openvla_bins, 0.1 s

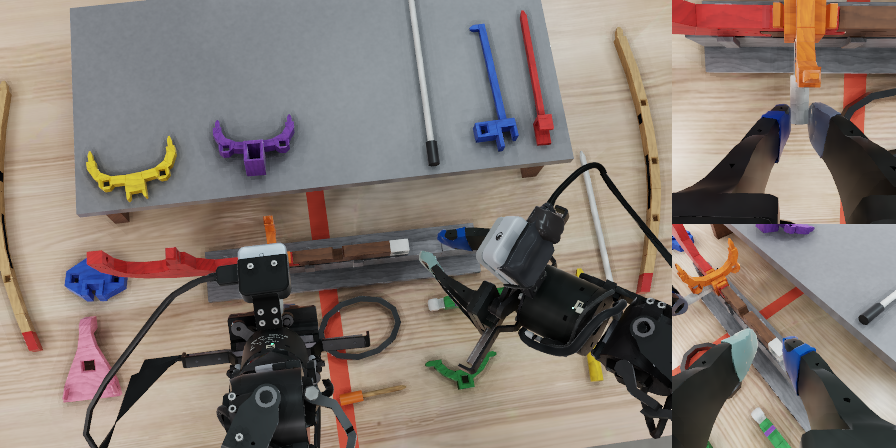R 92 23 714, -75 -37 54, 55 -80 22, 20. L -57 90 776, -4 -25 97, 99 -11 2, 11. Camera 824, 0 -26 -97

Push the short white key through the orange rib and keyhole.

128 128 128 128 128 128 51 128 126 128 128 128 128 22
